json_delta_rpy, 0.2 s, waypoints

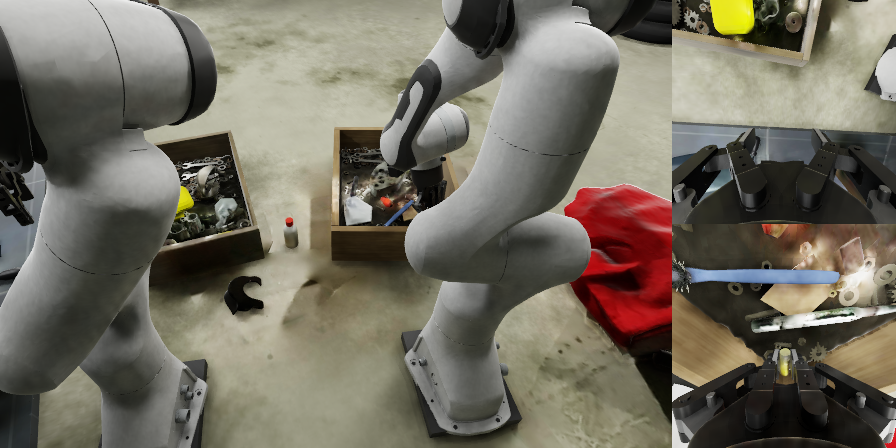R 334 -353 82, -27 -20 -94, 66 -75 -3, 13. L 292 503 273, 0 0 -100, -94 -34 -1, 70. Camera -356 -4 794, 70 -10 -71, -14 -99 0

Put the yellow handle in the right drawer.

{"right": {"position": {"x": 0.0, "y": -0.1, "z": 0.0}, "grip": 0.04}, "left": {"position": {"x": -0.1, "y": -0.1, "z": 0.0}, "rotation": {"roll": 0.0, "pitch": 0.0, "yaw": -0.1}}}
